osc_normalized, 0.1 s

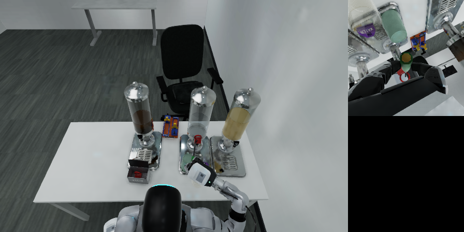R 257 -119 267, 73 15 -67, 18 90 39, 18, tips 11 115 167, 7 154 174, -1 112 104, -22 117 102, -41 127 102. L 26 246 -67, 22 -44 -87, 87 49 -2, 32, tips 13 109 163, 20 163 177, 17 112 102, 38 117 97, 57 126 93. Camera -128 -36 1108, 65 2 -76, 4 -100 0

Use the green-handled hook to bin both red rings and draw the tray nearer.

[0.038, -0.008, 0.006, 0.000, 0.000, 0.000, 1.00, 0.000, 0.000, 0.000, 0.000, 0.000, 0.000, 0.000, 0.000, 0.000, 0.000, 0.000, 0.000, 0.000, 0.000, 0.000, 0.000, 0.000, 0.000, 0.000, 0.000, 0.000, 0.25, 0.000, 0.000, 0.000, 0.000, 0.000, 0.000, 0.000, 0.000, 0.000, 0.000, 0.000, 0.000, 0.000, 0.000, 0.000]
